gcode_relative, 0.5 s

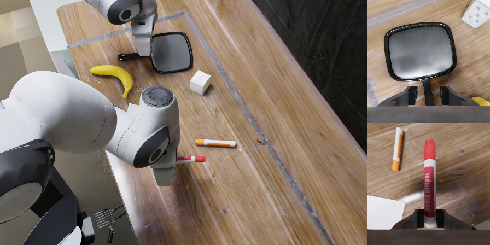R 449 -92 96, -1 -7 -100, -37 -93 7, 18. L 564 348 72, 1 -5 -100, -41 -91 4, 35. Camera 318 -509 1042, 21 46 -86, 92 -40 0

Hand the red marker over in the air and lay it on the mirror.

T1 G91 G1 X27.9 Y68.9 Z6.2 A-5.2 B1.2 C34.5 S0.0
T2 G91 G1 X-0.8 Y-50.8 Z31.3 A-8.3 B-0.4 C-22.4 S41.2
